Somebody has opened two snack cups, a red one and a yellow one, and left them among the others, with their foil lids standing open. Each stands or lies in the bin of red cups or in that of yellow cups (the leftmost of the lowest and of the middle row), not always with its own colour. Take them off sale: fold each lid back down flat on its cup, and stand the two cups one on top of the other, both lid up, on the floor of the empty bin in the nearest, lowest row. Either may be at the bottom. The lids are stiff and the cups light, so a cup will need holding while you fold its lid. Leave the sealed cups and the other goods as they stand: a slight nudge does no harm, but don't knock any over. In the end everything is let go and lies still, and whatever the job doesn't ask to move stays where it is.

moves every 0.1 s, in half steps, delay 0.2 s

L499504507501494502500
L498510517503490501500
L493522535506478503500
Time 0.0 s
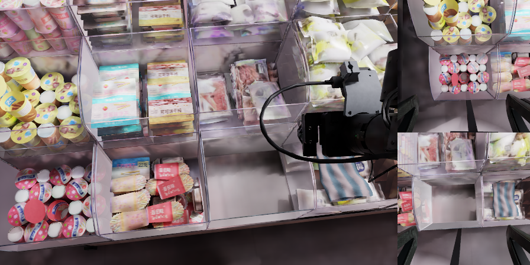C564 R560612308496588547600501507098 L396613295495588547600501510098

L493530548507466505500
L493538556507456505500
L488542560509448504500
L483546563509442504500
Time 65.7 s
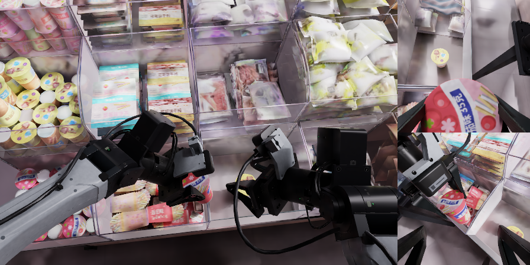C564 R523631293432564535565531569079 L505655295570571496514481403064

R539468514503518487500 L544538533507488519500
R541472515501520488500 L537544533507488519500
R546474515498524488500 L542546537508488520500
R554470517497528486500 L552556540509488522500
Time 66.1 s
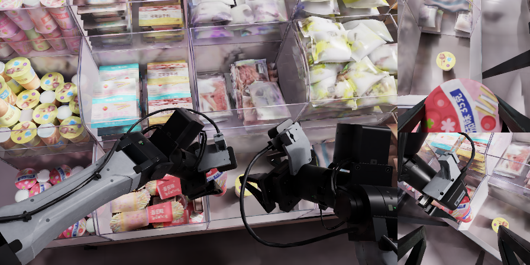C564 R531627295442569543576526560079 L515661300564577500517486402064

R540476513497520490500 L536550531507488519500
R541476515496522488500 L528556528509488518500
R546476515496524488500 L527560531509488518500
R554470517497528486500 L535572534510488520500
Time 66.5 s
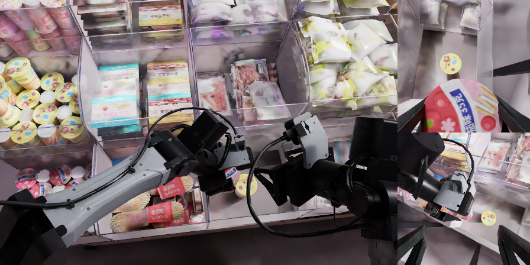C564 R537625297451573548583523551079 L523668304558581502518489402064

R542476512496522488500 L524564524507490519500
R548474514495526487500 L517568520507490519500
R560472516494530485500 L517570525509490518500
R557472515497530486500 L515564524510490515500
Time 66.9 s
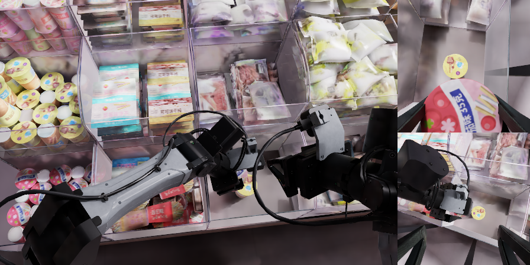C564 R545622299463577551591518538079 L529679307551586505521493402064

R567470517495534482500 L506558517507490514500
R576466517494540480500 L503544514508492512500
R559472514496532484500 L502522517508492507500
R562474511494532485500 L501512515507492505500
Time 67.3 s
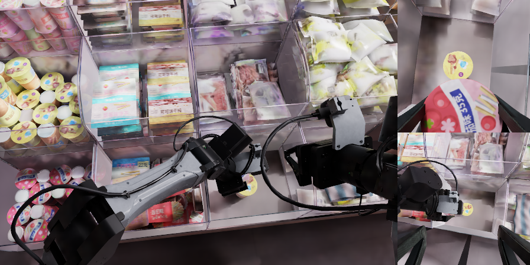C564 R553618302476581554596512524079 L531687308546588506522495402064

R562472511494534483500 L500508513506492503500
R561472514496532484500 L499508512506494503500
R555476510494530485500 L498510510505494504500
R550478506495526487500 L498510510505494504500
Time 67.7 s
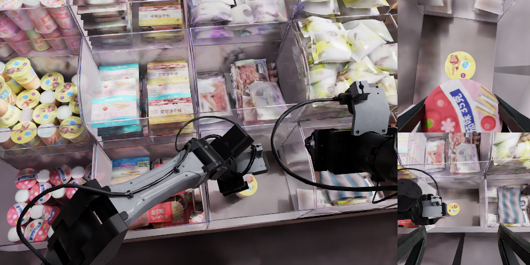C564 R562615305491583554600505509079 L531688309546589507522497403064

R544478507496522488500 L497510508504494503500
R538480503497520490500 L498506505
R531482504498516492500 L499504503
R524486503499514494500 L497504499
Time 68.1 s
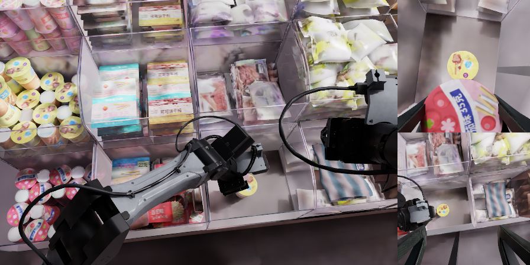C564 R569612306504585552600498496079 L531689310545589510525499403064

R521486502499512494500 L498504496
R521486502499512494500 L498504496
R523484502499512494500 L498504496
R521486501500510496500 L496504497
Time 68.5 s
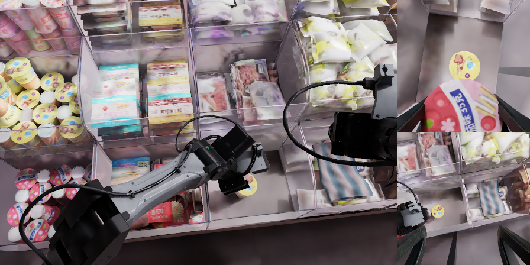C564 R572611307508585551599496491079 L531689311544589511525499403064

R516488501500508496500 L496504497
R511490499501506497500 L496504497
R506490499 L496504497
R506490499 L496504497
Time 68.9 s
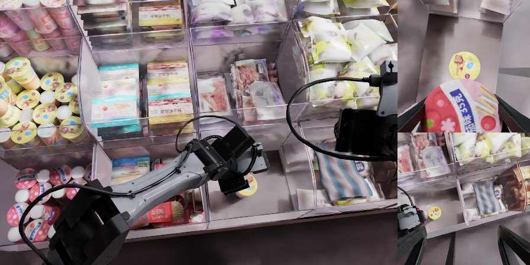C564 R574610307512586550599494487079 L531689311544589511525499403064

R504490500
R504490500
R504494500
R502498499
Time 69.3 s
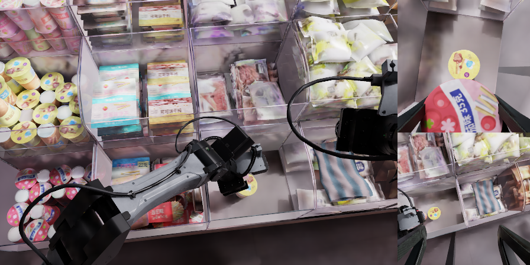C564 R574610307513585551599493486079 L531690310544589511525499403064

R502498499
hold
hold
hold
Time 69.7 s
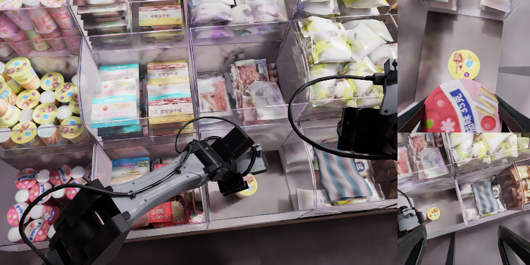C564 R575609307513585551599493486079 L531690310544589511525499403064

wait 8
L512500501
L521504502
L542508503
L557516502503500501500
L566522497
